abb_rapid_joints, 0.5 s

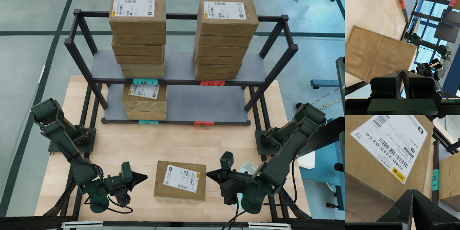R joints 51 93 74 -39 53 2, -196 -115 228, 27 81 -52, 74 17 65, 0. L joints -54 91 52 -4 -65 34, -203 132 193, 26 -92 -29, 34 -19 92, 0. Camera -331 45 1028, 43 -2 -90, 0 -100 3
T_ROB_R: MoveAbsJ [51.4,93.0,74.1,-39.2,52.6,2.1], vmax, fine, tool0;
T_ROB_R: g_MoveTo 0.0;
T_ROB_L: MoveAbsJ [-54.1,91.2,51.9,-3.5,-65.0,33.6], vmax, fine, tool0;
T_ROB_L: g_MoveTo 0.0;

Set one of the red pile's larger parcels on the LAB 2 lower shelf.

T_ROB_R: MoveAbsJ [59.3,94.8,67.5,-36.3,57.3,4.8], vmax, fine, tool0;
